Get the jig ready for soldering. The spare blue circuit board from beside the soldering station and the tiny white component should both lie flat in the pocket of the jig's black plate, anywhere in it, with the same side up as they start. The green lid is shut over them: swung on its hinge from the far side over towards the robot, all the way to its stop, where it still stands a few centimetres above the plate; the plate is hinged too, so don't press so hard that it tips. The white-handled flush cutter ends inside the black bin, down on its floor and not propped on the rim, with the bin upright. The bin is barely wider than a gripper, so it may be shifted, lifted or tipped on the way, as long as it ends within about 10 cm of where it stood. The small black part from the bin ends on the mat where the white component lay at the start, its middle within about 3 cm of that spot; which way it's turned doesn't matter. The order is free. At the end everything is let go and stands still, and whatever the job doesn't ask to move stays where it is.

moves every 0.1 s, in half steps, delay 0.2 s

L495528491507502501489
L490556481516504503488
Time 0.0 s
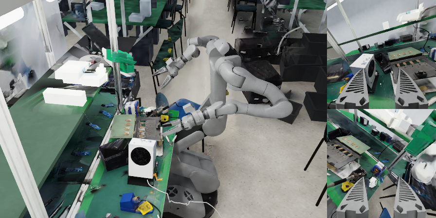C535 R487758705426566487455466583119e592720775 L501765574408538488498527596118e659716560

L489566473517504504494
L492538481510502503500
L493538486511500499473
L489556488519500495473
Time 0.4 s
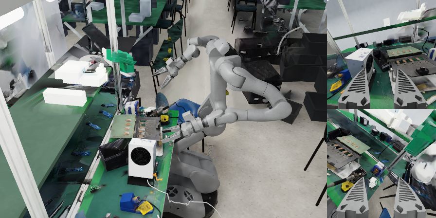C535 R487758705426566487455466583119e592720775 L499775571408538493501518598106e659718560

L489556485519500495488
L483554489517496488476
L479562491519490480475
L468562482512486476468
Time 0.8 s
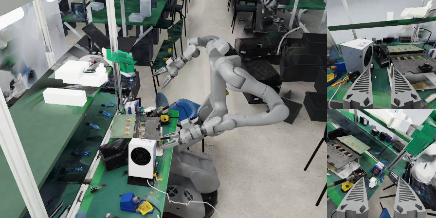C535 R487758705426566487455466583119e592720775 L498787570409542498501506600071e656723560

L456552474505486475482
L466524488503492487492
L463516485499492489500
L458536476497488479500
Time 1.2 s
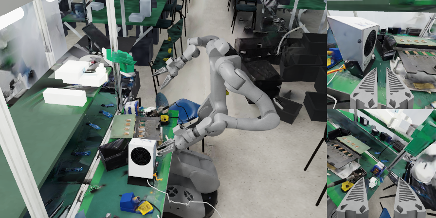C535 R487758705426566487455466583119e592720775 L492799566418557494491498600031e644737559

L452538471495486478500
L452530473497488485500
L460524480497492487500
L470522483498492490500
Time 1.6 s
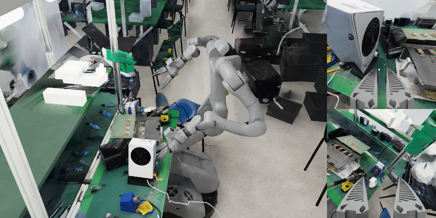C535 R487758705426566487455466583119e592720775 L486806562427567487483502599031e631748559

L479520491499494494500
L488520495
L494518495498498496500e483496483
L494514495e484494479
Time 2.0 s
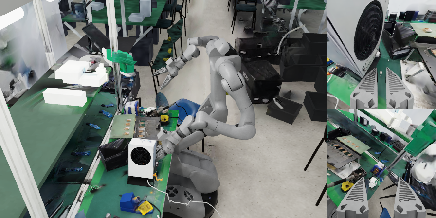C535 R487758705426566487455466583119e592720775 L481811559432571483479504598031e620755561

L492508494
L494510495500498497500
L495510496
L496510499e491494485
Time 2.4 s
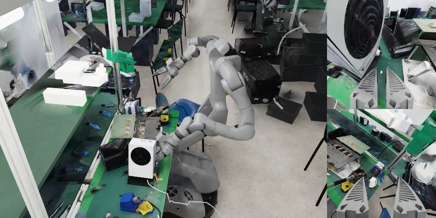C535 R487758705426566487455466583119e592720775 L480814558434572481478505597031e617754558

L497510500e494490482
L498506496
hold
hold
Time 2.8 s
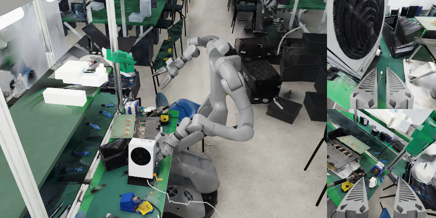C535 R487758705426566487455466583119e592720775 L479815558434573481478505597031e616754557

hold
L500506500500498497487
L500510500501496496487
L499508502501498496493
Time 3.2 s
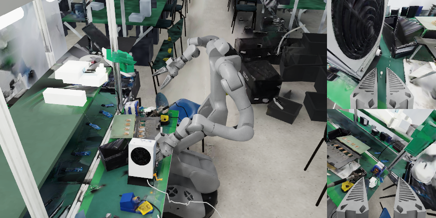C535 R487758705426566487455466583119e592720775 L479816558434573481477505597028e615754557

L499506502e493494489
L499504502e498490483
L498500496
L498502499
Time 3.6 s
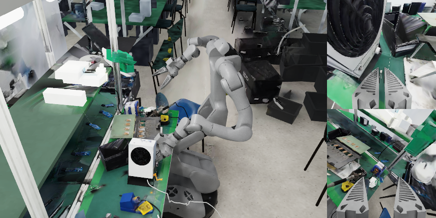C535 R487758705426566487455466583119e592720775 L479818558436575481476505597017e614755557

L500504500
hold
L500504500e501490486
L500504500e501488486
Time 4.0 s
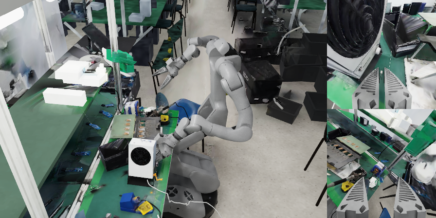C535 R487758705426566487455466583119e592720775 L479818558436575480476505597017e613754555

L501504496
L501504498
L502504501
L502504501
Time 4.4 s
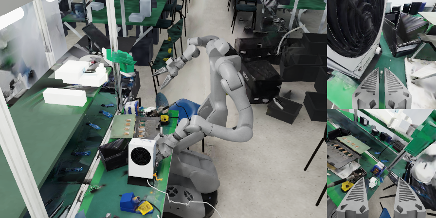C535 R487758705426566487455466583119e592720775 L479818558436574480476505597017e613753554

L502506501
L500500500
L500500500
hold
